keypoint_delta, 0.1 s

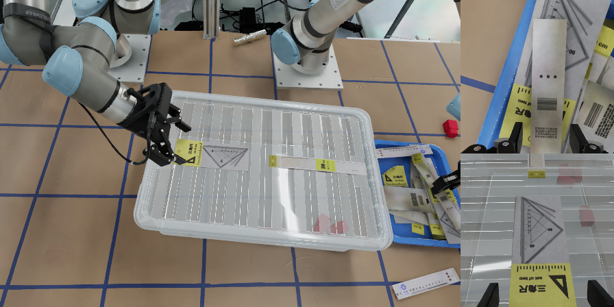R -69 625 371, 65 75 -5, -7 0 -100, 87. L 674 771 341, 3 100 -1, -96 3 -28, 51. Camera 830, 5 87 49, 100 -6 0

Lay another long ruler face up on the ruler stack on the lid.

R494466500501500504500500495 L500514501504500499496500497
